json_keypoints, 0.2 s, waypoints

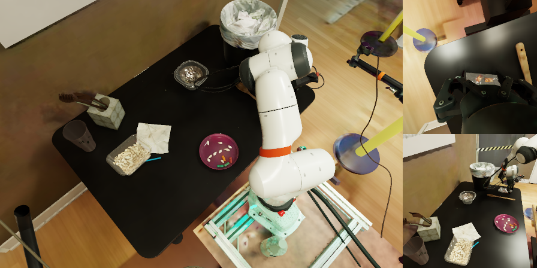R 308 -517 9, -26 9 -96, 28 96 2, 88. Camera -17 362 1152, 35 -30 -89, -64 -77 0
{"arm": {"points": [338.8, -527.9, 124.4, 293.1, -569.2, 8.1, 323.2, -465.1, 9.7]}}

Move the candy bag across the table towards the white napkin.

{"arm": {"points": [339.4, -530.0, 120.8, 296.2, -573.8, 4.4, 325.2, -469.6, 4.7]}}
